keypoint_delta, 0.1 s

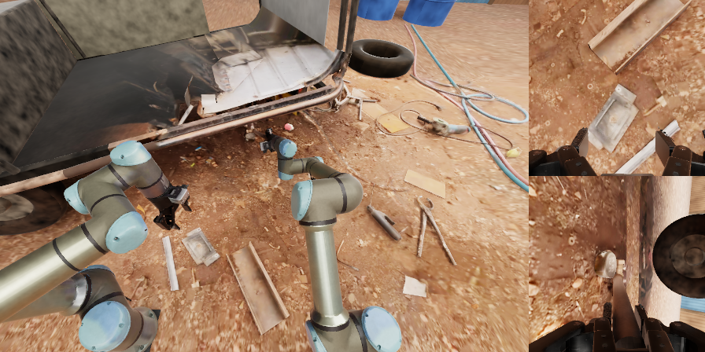R 34 816 964, -31 48 82, -19 -88 44, 27. L -266 680 363, 18 98 -5, -27 0 -96, 71. Camera 972, 2 77 64, 100 -3 0

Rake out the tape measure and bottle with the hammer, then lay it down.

R511500432495477511506524488 L500500500501500504499500496
